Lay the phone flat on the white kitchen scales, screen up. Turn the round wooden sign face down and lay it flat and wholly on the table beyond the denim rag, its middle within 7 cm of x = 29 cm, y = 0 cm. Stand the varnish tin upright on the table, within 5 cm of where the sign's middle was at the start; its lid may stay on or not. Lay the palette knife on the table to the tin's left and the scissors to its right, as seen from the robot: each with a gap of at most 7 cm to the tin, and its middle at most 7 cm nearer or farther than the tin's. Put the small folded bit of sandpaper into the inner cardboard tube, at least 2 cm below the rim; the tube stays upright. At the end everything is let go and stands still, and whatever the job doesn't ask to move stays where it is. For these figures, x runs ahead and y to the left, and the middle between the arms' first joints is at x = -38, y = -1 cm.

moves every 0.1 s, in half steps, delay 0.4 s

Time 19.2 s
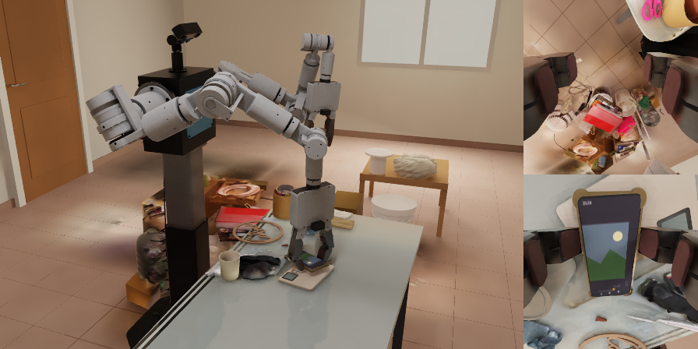C520 R544715626500600500414500450063e474563613 L564659793492600501412493453102e547617827

hold
R500496500
R500492500
R500492500
R502490499
R500490500
R500492500
R500496500
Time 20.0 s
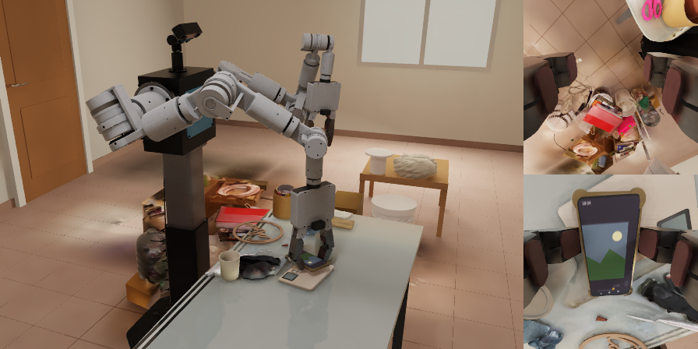C520 R545715626500600499414500450064e474563613 L564659793492600501412493453102e547617827

Re500494511
Re502496510
hold
hold
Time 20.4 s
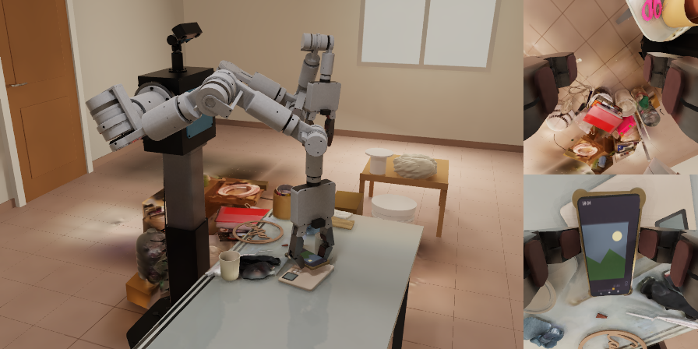C520 R545713626500600499414500450064e473562614 L564659793492600501412493453102e547617827

hold
hold
hold
hold
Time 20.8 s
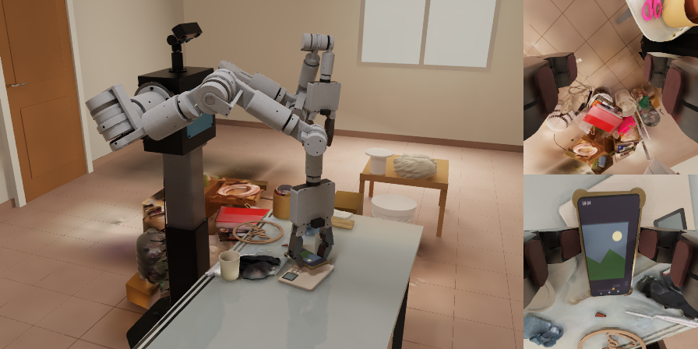C520 R544713626500600500414500450064e473561614 L564659793492600501412493453102e547617827

hold
R496500489502508499500
R492500477506514500500
R491498474506516500500
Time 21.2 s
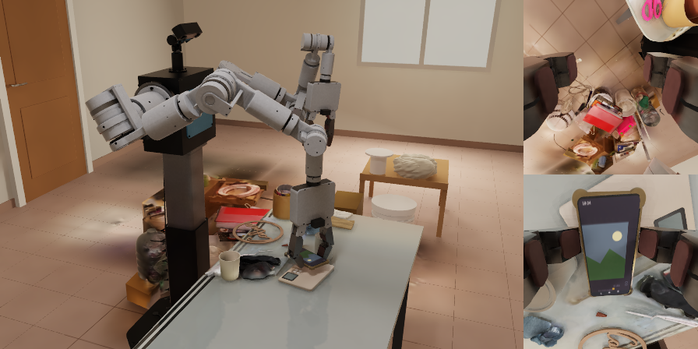C520 R544713626500600500413500450064e473561614 L564659793492600501412493453102e547617827

R496498482502510499500
R495500485503510501500
R493500481506516500500
R492500477506516498500
R493500479504514501500e492488490
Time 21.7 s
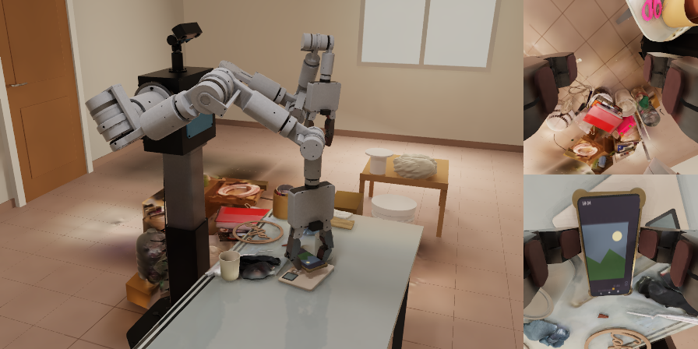C520 R543713622500600503410501457064e472560609 L564659793492600501412493453102e547617827

R495500487503510501500e498494501
R497500486502514499500
R493500488502518499500
R493500486502518499500
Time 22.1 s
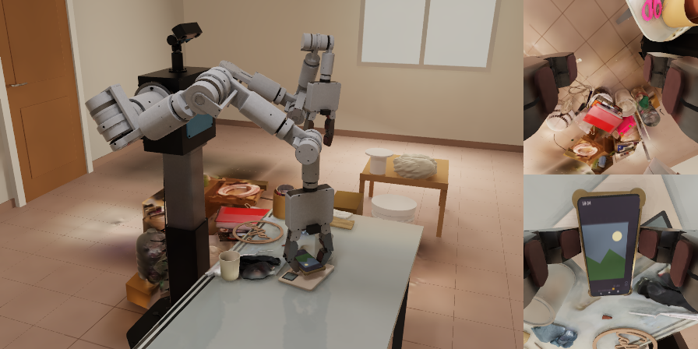C520 R541713619501600506406503467064e470559605 L564659793492600501412493453102e547617827

R496500489502514499500
R495500491503522501500
R495500491503530501500
R495500493502518499500
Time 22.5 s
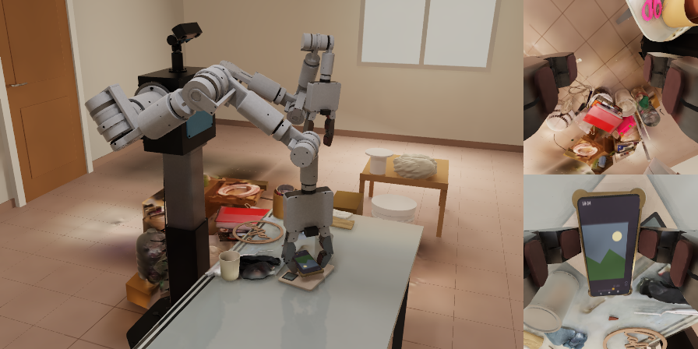C520 R540713616502600508403503478064e469557604 L564659793492600501412493453102e547617827

R496500495500520500500
R495500493500530500500e496484512
R496500495500518500500
R494500496500516500500
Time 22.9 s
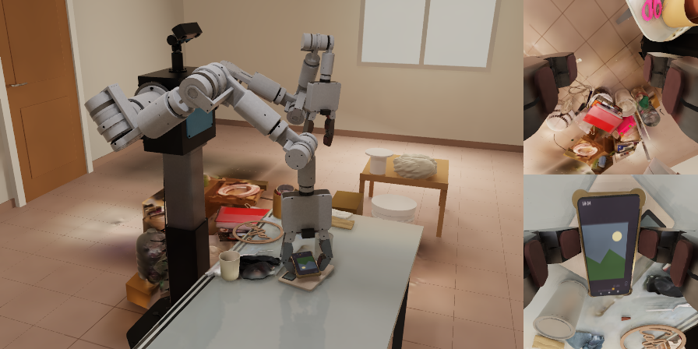C520 R539713614503600509400504494064e468555603 L564659793492600501412493453102e547617827

R496500495502522499500
R494500496502520499500
R496500495500520500500
R497500497501520502500
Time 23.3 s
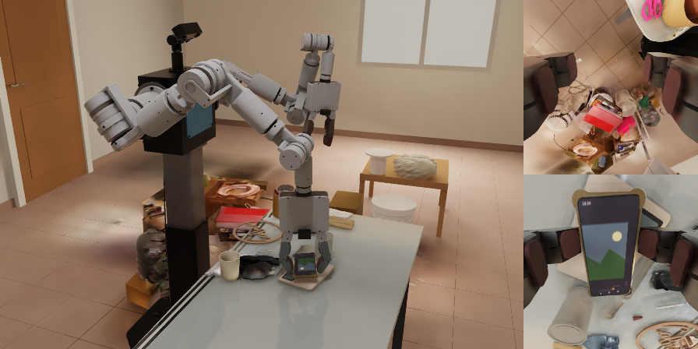C520 R538713613505600509401504511064e467553604 L564659793492600501412493453102e547617827

R496502495500518500500
R497502497500514500500
R496502499500514500500
R497502499500516500500
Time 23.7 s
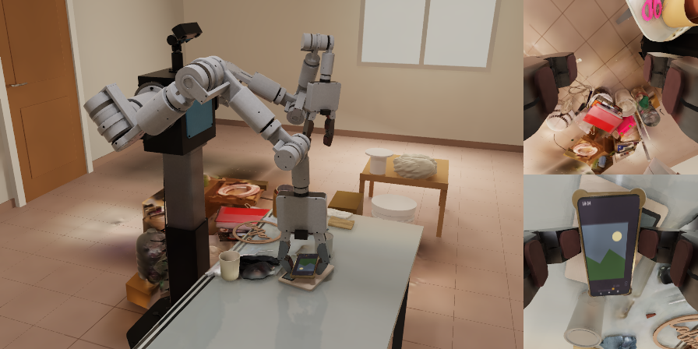C520 R538713612506599508403504525064e466551604 L564659793492600501412493453102e547617827

R496502499500516500500
R496504499500516500500
R496504501500514500500
R498502501500512500500
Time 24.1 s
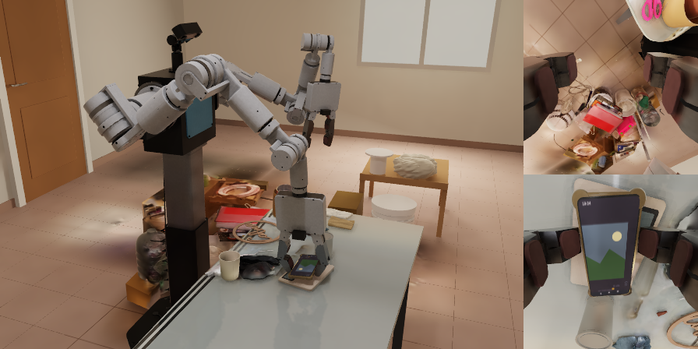C520 R537713611507599508408504538064e466549606 L564659793492600501412493453102e547617827

R496502501500510500500
R497504503500512500500
R499502503500508500500
hold
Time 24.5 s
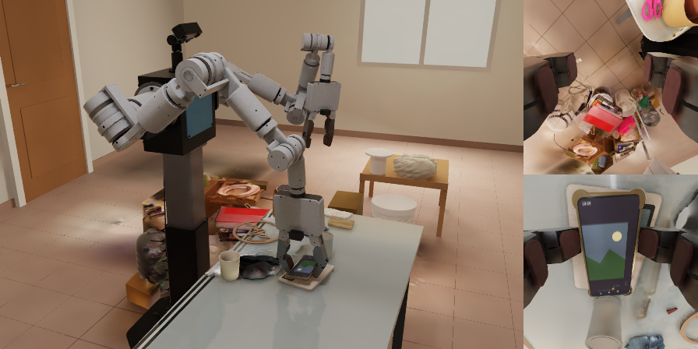C520 R536714612508599507413504549064e466548608 L564659793492600501412493453102e547617827

hold
hold
hold
R500500500500500500540
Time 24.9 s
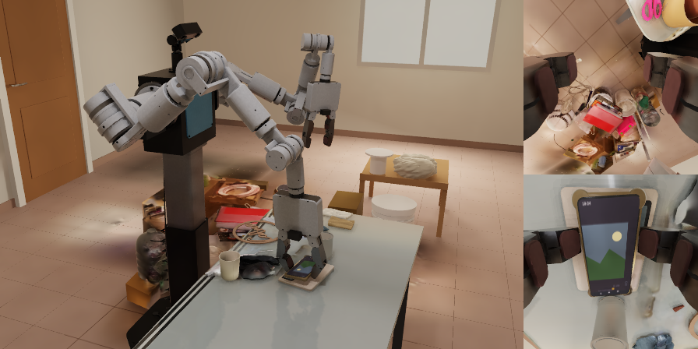C520 R536715612509599506416504554064e466548609 L564659793492600501412493453102e547617827

R500500500500500500540
R500496500500500500514
R500494500
R500492500
R499488498
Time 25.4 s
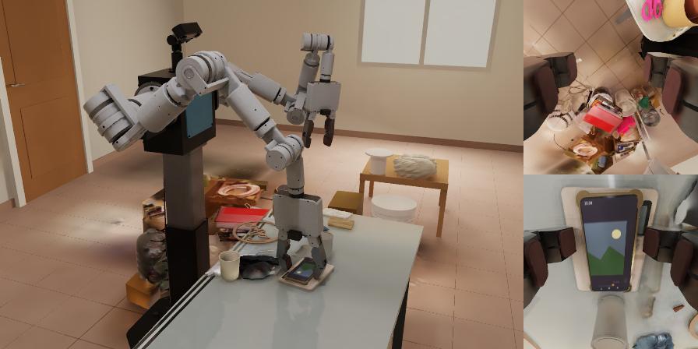C520 R536715612509599506416504554093e466547609 L564659793492600501412493453102e547617827

R500478500
R502470499
R502470499
R500470500
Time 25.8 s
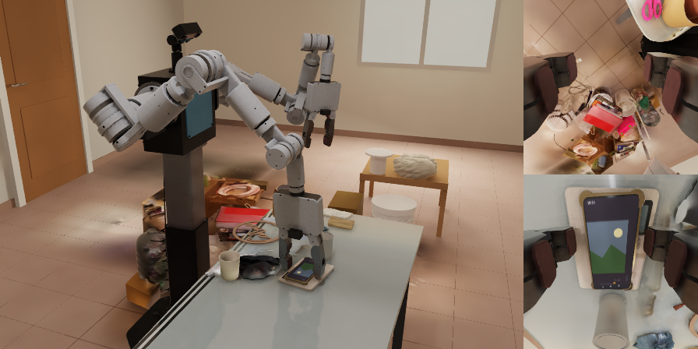C520 R536713612509599506416505554101e465546609 L564659793492600501412493453102e547617827

R502484499
hold
hold
hold
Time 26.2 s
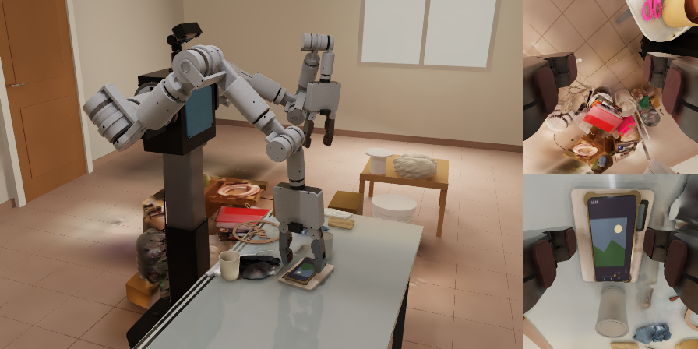C520 R537707612509599506416504554101e464543610 L564659793492600501412493453102e547617827

R500482500500500500460
R500464500500500500460
R502458499500500500483
R502460499500500500487
R502476499500500500505
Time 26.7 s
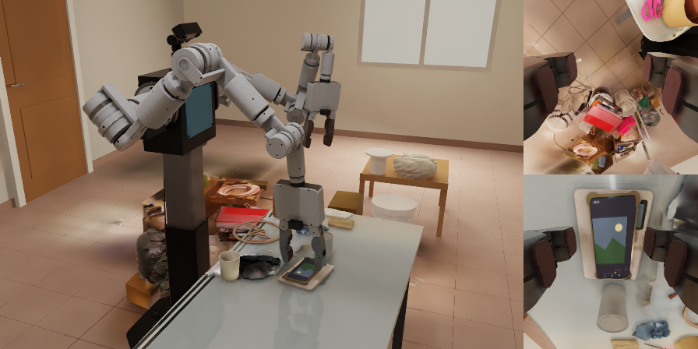C520 R536705612509599506416504554081e463542610 L564659793492600501412493453102e547617827

R502494499
hold
hold
hold
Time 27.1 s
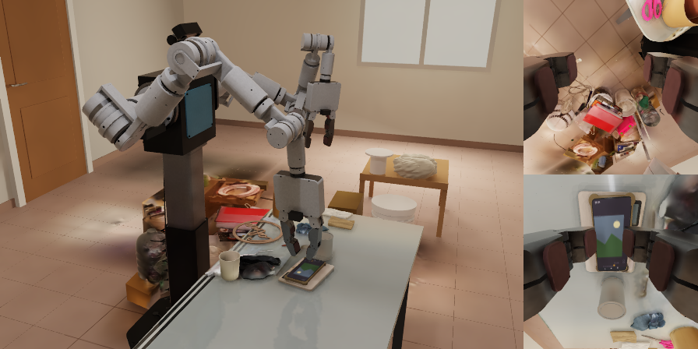C520 R536697612509599507416504554045e460538611 L564659793492600501412493453102e547617827

hold
hold
hold
hold
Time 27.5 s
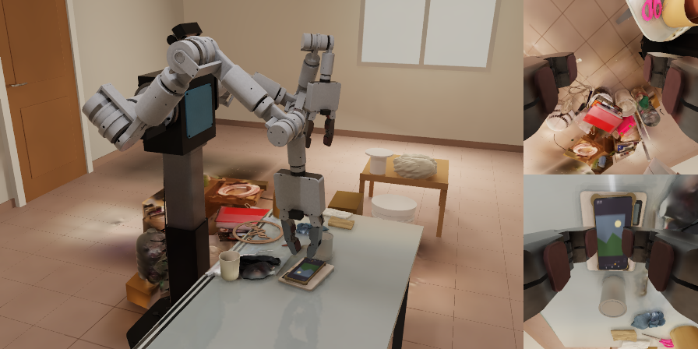C520 R537697612509599507416504554045e460538612 L564659793492600501412493453102e547617827

R499500503500496500500e500500500
R495502515500488500500e499500503
R491506529498478501500e500500506
R485508541496468501500e502500512
R481508554496458501500e502500516
R476512564496448501500e504502518
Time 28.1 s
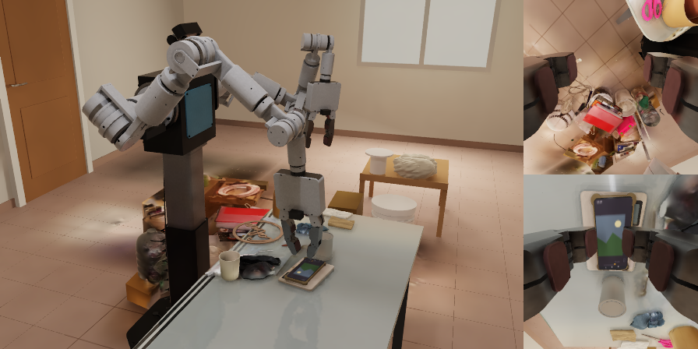C520 R537697612509599507415504552045e460538612 L564659793492600501412493453102e547617827

R471514574496440501500e505502519
R465516581494434502500e506504521
R461516586494428502500e504504524
R457516592497422503500e505504526
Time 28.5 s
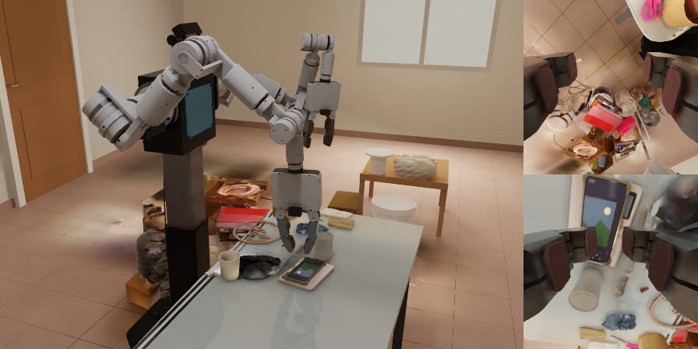C520 R533698622506600506404504527045e460538614 L564659793492600501412493453102e547617827

R452516592496416501500e504504528
R447514596498412501500e502502529
R443512595499412503500e504504528
R441512596498410501500e504506528
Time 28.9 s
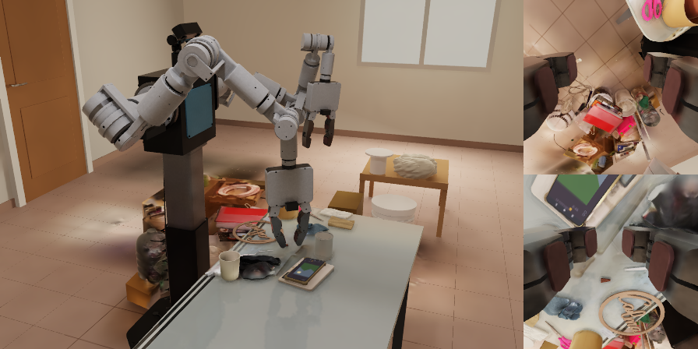C520 R526702639502600504403503475045e461538619 L564659793492600501412493453102e547617827

R438512594500408500500e503504526
R437510591500408500500e503504526
R438508586501410497500e501504527
R438506586502410499500e501504525
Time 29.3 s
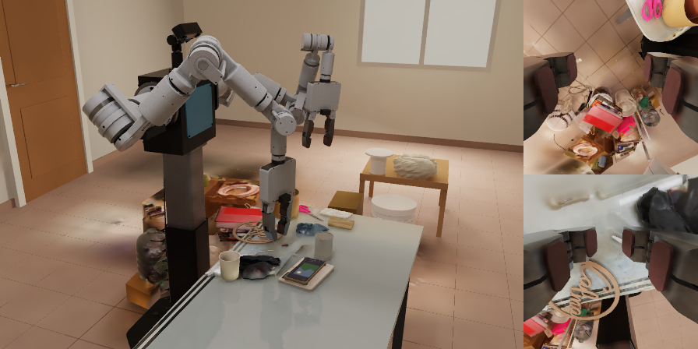C520 R514705659499600502440501420045e462539625 L564659793492600501412493453102e547617827

R437504580502414499500e502508525
R440502577503420497500e501506521
R440502570503424497500e500504519
R445500565504428499500e500506519
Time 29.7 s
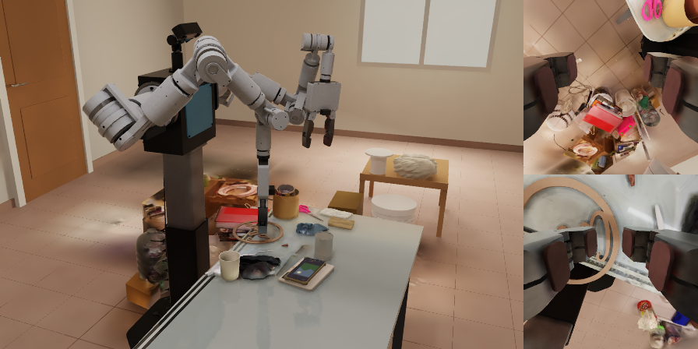C520 R501707679499600501506501400045e462540631 L564659793492600501412493453102e547617827

R450498556503436497500e500504517
R456498548503446497500e501504515
R461498540503454497500e500504513
R467498533504462499500e502504510
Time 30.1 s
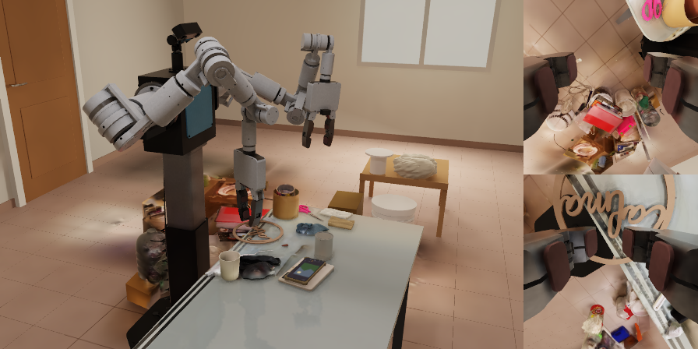C520 R489707694500600502562502422045e463541636 L564659793492600501412493453102e547617827

R477498523502472499500e501504508
R488500513500486500500e500504506
R494500506e501502504
hold
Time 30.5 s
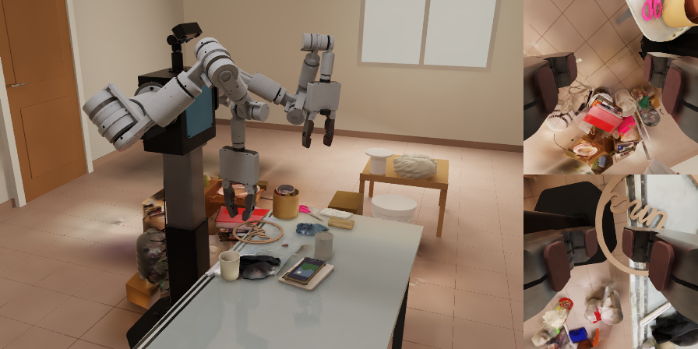C520 R480707704501600505588502452045e463542638 L564659793492600501412493453102e547617827

hold
hold
hold
R499518496500496500500e505508502
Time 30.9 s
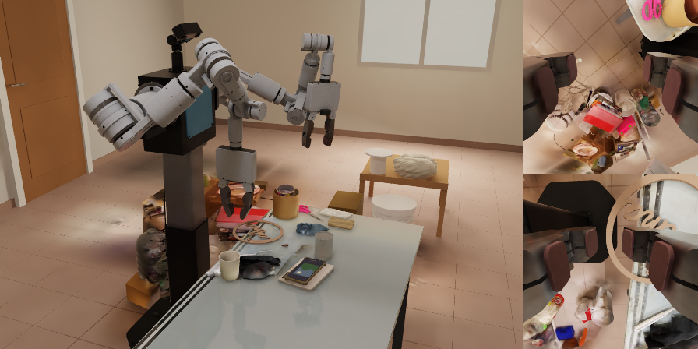C520 R477707707500600505592502460045e463543640 L564659793492600501412493453102e547617827

R493550492500490500500e517526505
R488554490501490502500e518532504
R490528495e511516500
R497506499
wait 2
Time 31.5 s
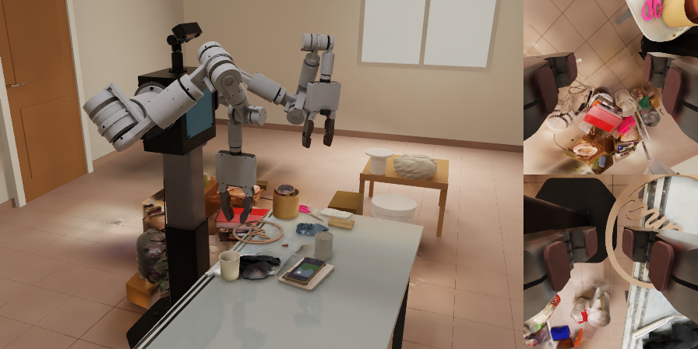C520 R476713706500600505594502465045e465546640 L564659793492600501412493453102e547617827

hold
R502526499e508516505
R500572500e526552514
R496578499e527558516
R493540498e513530508
R496510499
